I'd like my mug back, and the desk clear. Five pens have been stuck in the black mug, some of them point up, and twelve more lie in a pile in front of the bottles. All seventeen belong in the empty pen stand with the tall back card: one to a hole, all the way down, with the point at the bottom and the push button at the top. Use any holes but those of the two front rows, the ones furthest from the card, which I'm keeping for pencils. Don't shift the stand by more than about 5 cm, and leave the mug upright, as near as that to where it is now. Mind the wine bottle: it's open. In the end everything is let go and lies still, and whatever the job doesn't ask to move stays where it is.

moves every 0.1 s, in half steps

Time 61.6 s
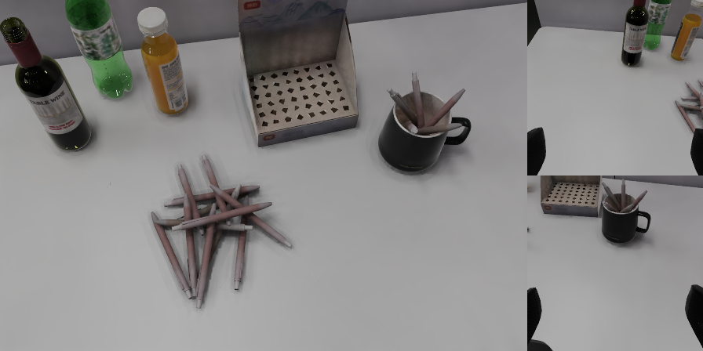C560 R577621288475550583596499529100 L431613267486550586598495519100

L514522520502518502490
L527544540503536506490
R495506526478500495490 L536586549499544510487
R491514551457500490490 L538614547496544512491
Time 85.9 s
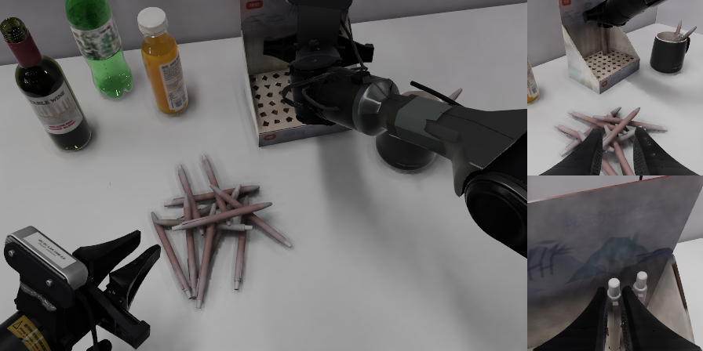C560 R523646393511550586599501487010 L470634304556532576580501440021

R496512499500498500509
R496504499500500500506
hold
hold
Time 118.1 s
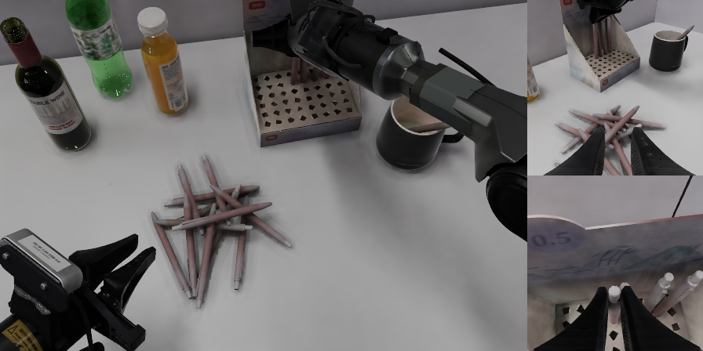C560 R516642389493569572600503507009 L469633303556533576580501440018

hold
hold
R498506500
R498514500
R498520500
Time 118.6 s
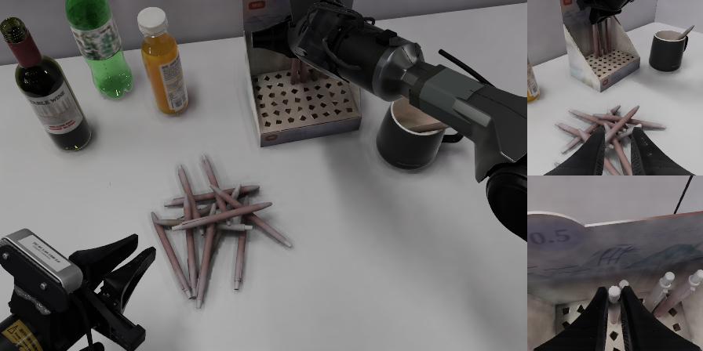C560 R516643389493569572600503507009 L469633303556533576580501440018

R498524500
R498528500
R498534498
R500526498498500498514
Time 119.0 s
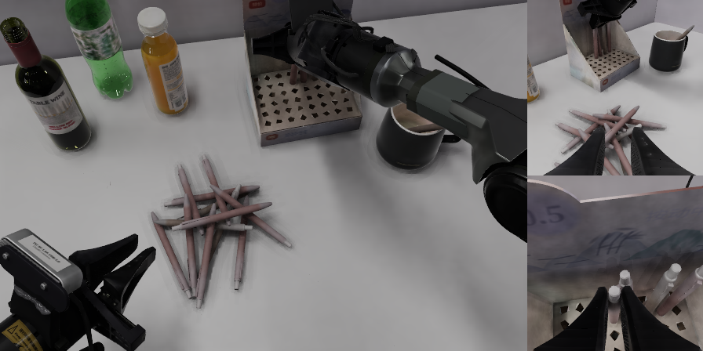C560 R516646389493569572600504507010 L469633303556533576580501440018

R500516500498500498509
R498512500498500498506
R498510500
R498508500
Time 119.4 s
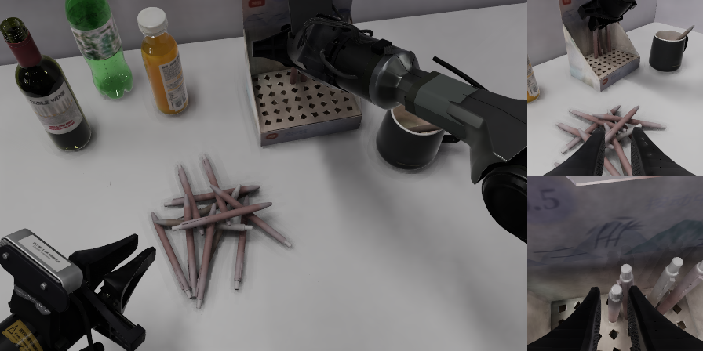C560 R516647389493569572600503507018 L469633303556533576580501440018

R498506500
R500498482
R503486464
R522482436488500527500
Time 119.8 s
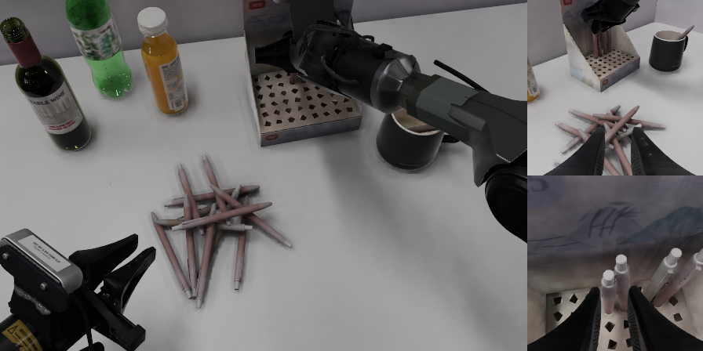C560 R517648385493570571600503507018 L469633303556533576580501440018

R533472416481500554500
R548474413483514584500
R565480420485528601500
R548488430492530590500
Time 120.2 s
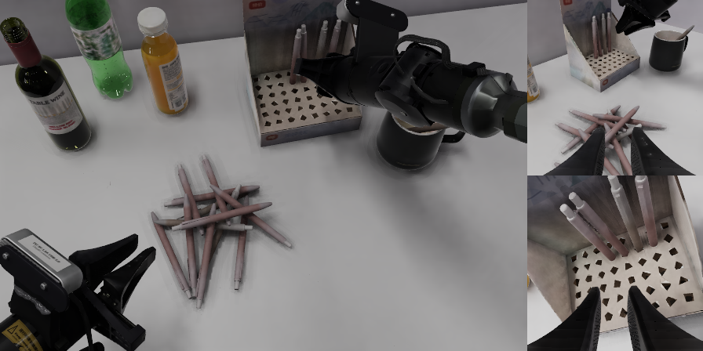C560 R525647370469570565590544495018 L469633303556533576580501440018

R541486449503534567500
R536484472509530538500
R564484460517550543500
R587490439526570534500
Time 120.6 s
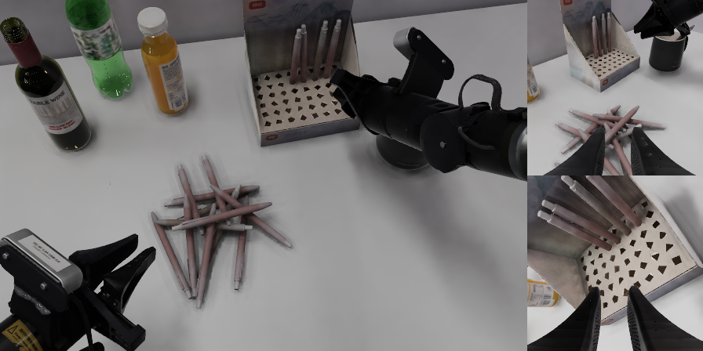C560 R531647362465559573571567480018 L469633303556533576580501440018

R580494444524564519500
R593494434530574502500
R598494428529582482500
R610496418527592463500
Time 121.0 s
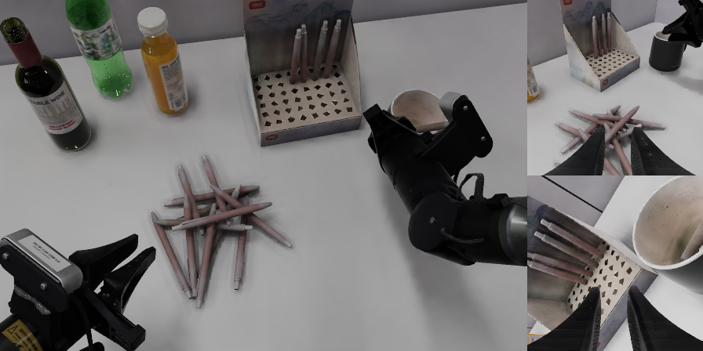C560 R544647351498545589559573465018 L469633303556533576580501440018

R608504433515580460500
R600512448505566460500
R567510481501538476500
R538506503500518486500
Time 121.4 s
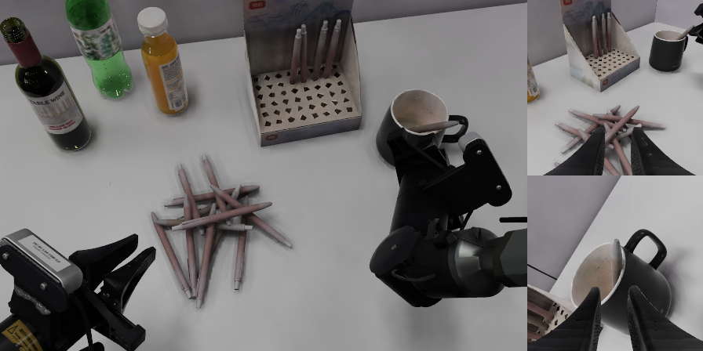C560 R558648344534538586557565449018 L469633303556533576580501440018

R515504510501506494500
R509500507
R503498504
R504496503
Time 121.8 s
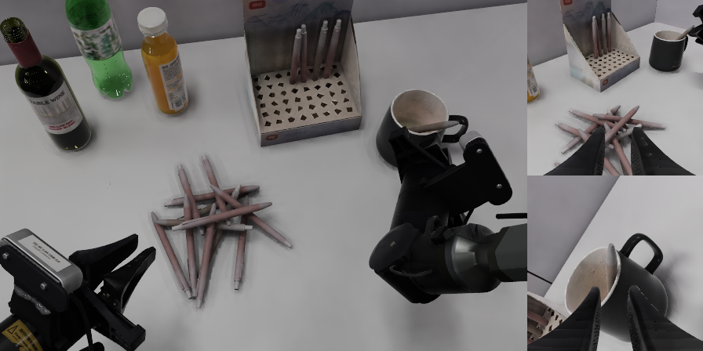C560 R559649345536537585557564448018 L469633303556533576580501440018

R504496503
R504496503
R502498502
hold
hold
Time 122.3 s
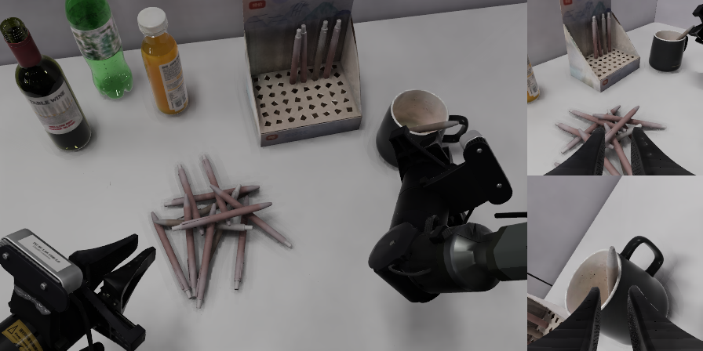C560 R559649345537537586557564448018 L469633303556533576580501440018

hold
hold
R511510528489512509500
R519518553477522519500
R521528557475520521500
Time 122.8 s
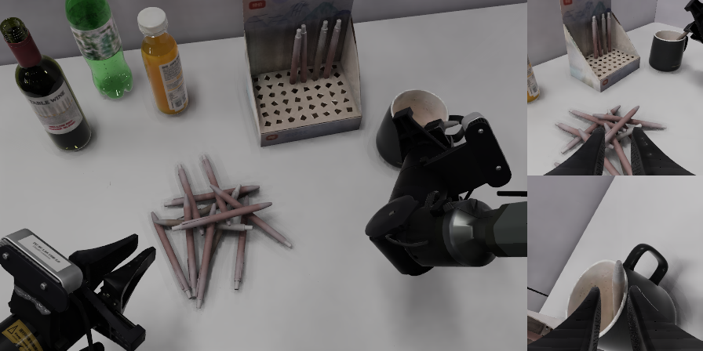C560 R561649351541542581550564441018 L469633303556533576580501440018

R519536543478512515500
R512534528487504508500
R508528519491500505500
R501518510495498505500
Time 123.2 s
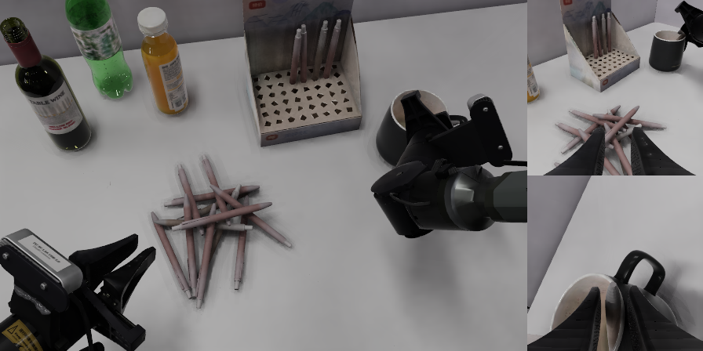C560 R565653356543549576545561435018 L469633303556533576580501440018

R495510505
R492506503
R492506501
R492506501
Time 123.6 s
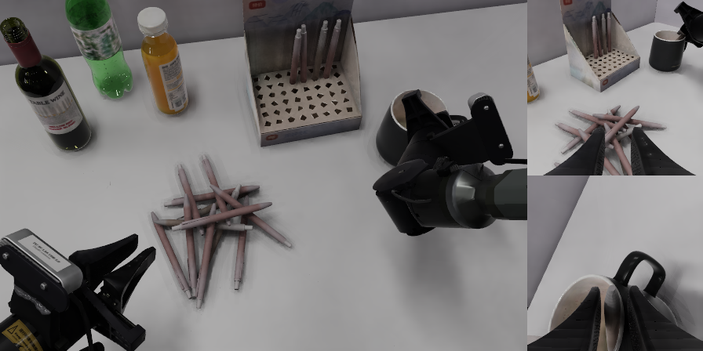C560 R565654356543549576545561435018 L469633303556533576580501440018

R492506501499498504482
R492504499499498504482
R494504499500500502486
R496504499500500502487
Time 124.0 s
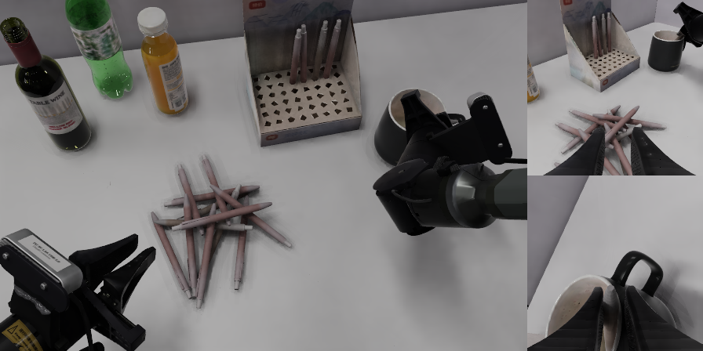C560 R565654357542550576545561435014 L469633303556533576580501440018

R496504499500500502487
R509484491
R520464484
R538430475499498496490
R559396467500496488490
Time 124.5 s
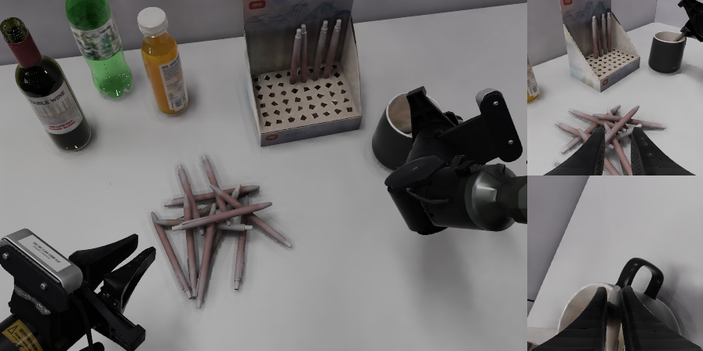C560 R565648355539551577545562436010 L469633303556533576580501440018

R571374463503494480491
R574374457501490476491
R555416469501494480491
R535460480498498486491
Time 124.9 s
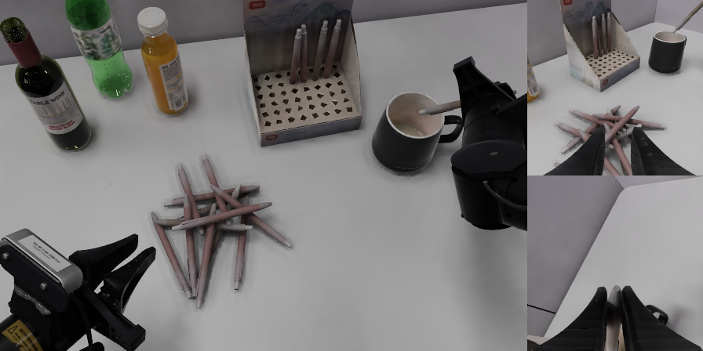C560 R573630351538546580553560440010 L469633303556533576580501440018

R522490487497502492492
R520498488497504494492
R519498490499504494492
R519498490499504494492
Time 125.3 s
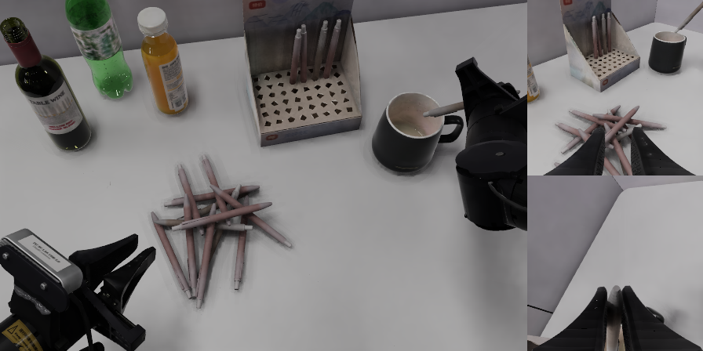C560 R574630350538547580555558440009 L469633303556533576580501440018

R515496492501504496492
R513496496
R508496497
R504498499
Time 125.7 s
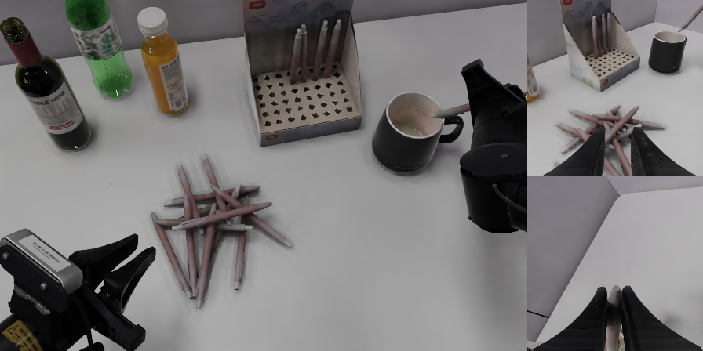C560 R576630350540546579555558439009 L469633303556533576580501440018

hold
hold
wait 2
R476504497503494521492
R454506494507486541492
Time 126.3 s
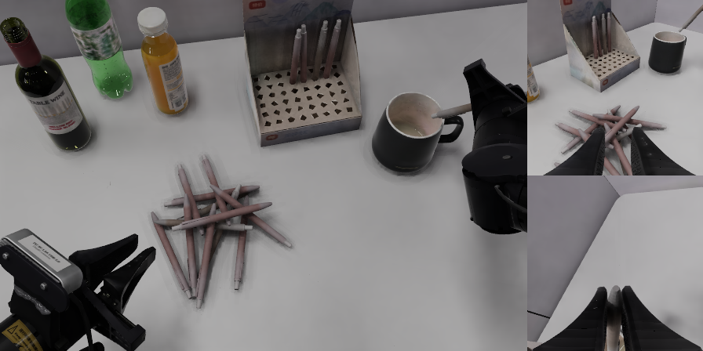C560 R575629349538547580553560440009 L469633303556533576580501440018

R416512491507480573492
R388516489504474595492
R371516487496476608492
R365518484487478611492
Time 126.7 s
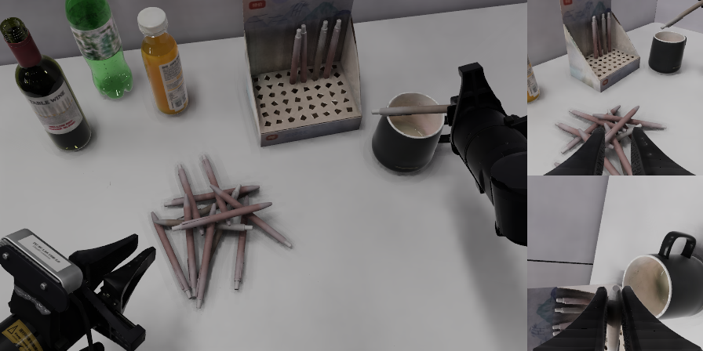C560 R558632347503556583522580445009 L469633303556533576580501440018

R361516480474480609492 L515490524488496480505
R360516478464482608492 L530482548477494461505
R360512476452484605492 L551464585460486434506
R355508479444486604492 L566452610448482417500
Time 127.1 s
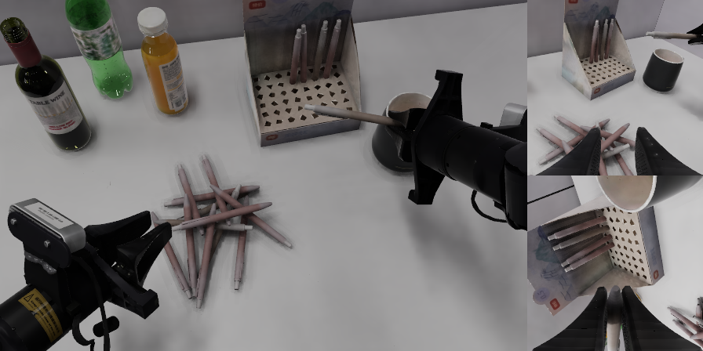C560 R538635343464561570481569430009 L474630311560530574580475446024

R357508479433486594492 L572448616443480408500
R362506476424486587492 L570454616441478408500
R382506475428484569492 L560466599448482423500
R398506477434484556492 L552472583456484434500
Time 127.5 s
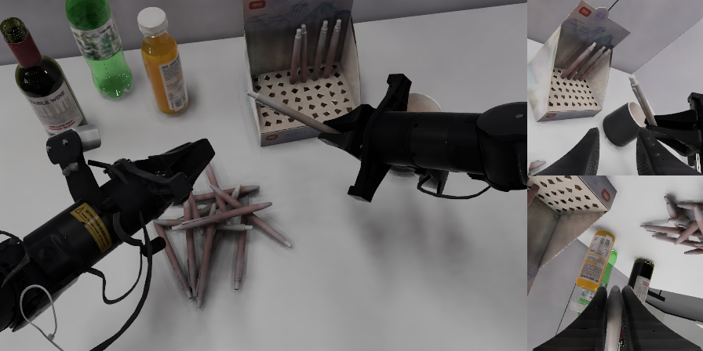C560 R517636340433560544463525410009 L484623330563522574561427470025

R426502482450488540492 L537482559470490454500
R445500487462490529492 L527488542478492469500
R467496492478492517492 L515496524488496484500
R478494495487494510492 L511500511493498493500
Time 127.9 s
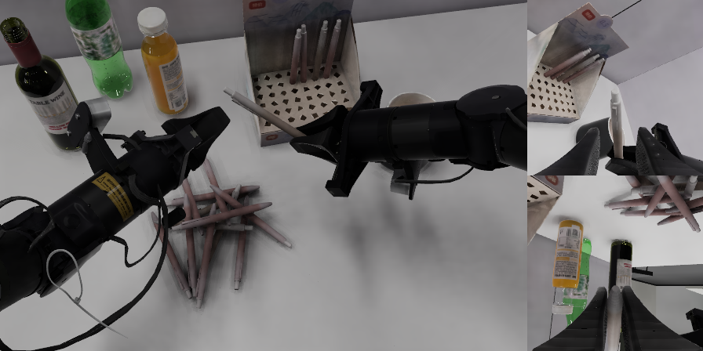C560 R510637338424557531465504406009 L487621336563519575548414481025

R486494496493496507492 L507502507
R488496496495498505492 L505502505
R490496497495498505492 L505502505
R490496497495498505492 L505502505
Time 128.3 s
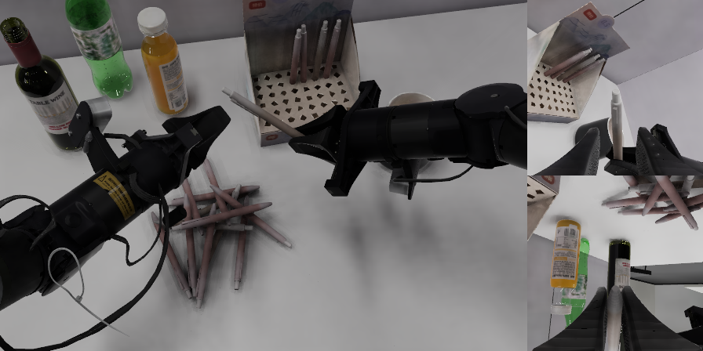C560 R510637338423557530465502406009 L487621336563519575548414482025

R490496497495498505492 L506502503
R494496499
R496496499
hold
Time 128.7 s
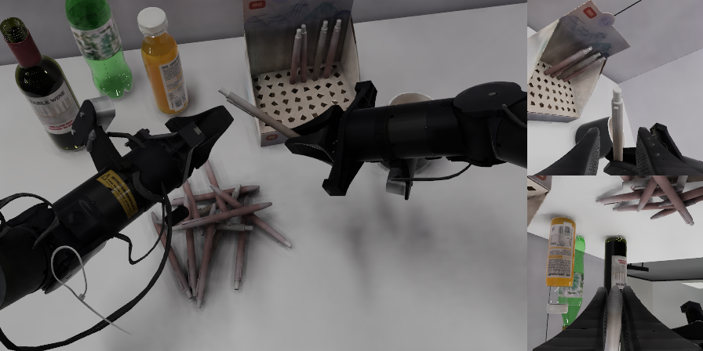C560 R509636337422556528466500406009 L488622337563520575548414482025

hold
hold
hold
L514504516
L530510532500498498500
